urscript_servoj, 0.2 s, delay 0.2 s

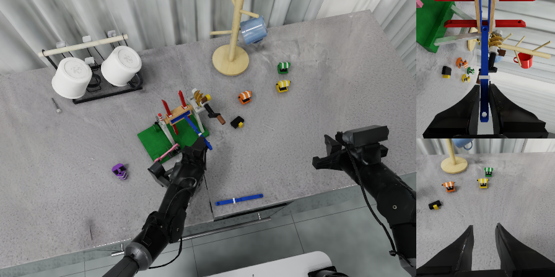R joints -19 62 -50 29 29 -32, 327 -338 178, 82 1 -57, 1 -100 -1, 27. L joints -48 101 -56 -28 -34 -84, 396 -33 133, 84 -52 -15, 22 9 97, 9. Camera 141 -2 759, 39 -7 -92, -20 -98 -1
servoj([-0.3289, 1.0895, -0.8671, 0.4977, 0.5097, -0.5500]) # right
rq_move(186) # right
servoj([-0.8387, 1.7606, -0.9828, -0.4845, -0.6020, -1.4621]) # left
rq_move(231) # left

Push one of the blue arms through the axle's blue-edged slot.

rq_move(185) # right
servoj([-0.8285, 1.7657, -0.9891, -0.4752, -0.5997, -1.4725]) # left
rq_move(255) # left
